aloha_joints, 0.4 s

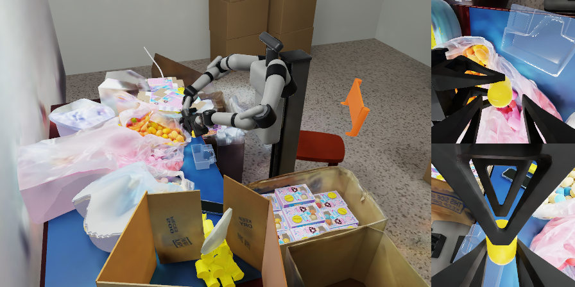R joints -8 69 -24 -127 23 6 -60, 362 -83 196, -6 82 -56, 100 8 1, 31. L joints -58 44 -73 -111 -36 -23 -38, 359 -56 221, 4 -57 -82, -8 82 -57, 48. Camera 856 1552 1296, -29 -77 -56, -94 35 0
[-1.004, 0.763, -1.283, -1.937, -0.634, -0.409, -0.665, 0.54, -0.132, 1.201, -0.417, -2.224, 0.401, 0.113, -1.039, 0.35]

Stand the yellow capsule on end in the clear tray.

[-1.004, 0.763, -1.283, -1.937, -0.634, -0.409, -0.665, 0.53, -0.144, 1.203, -0.424, -2.253, 0.404, 0.143, -1.026, 0.28]
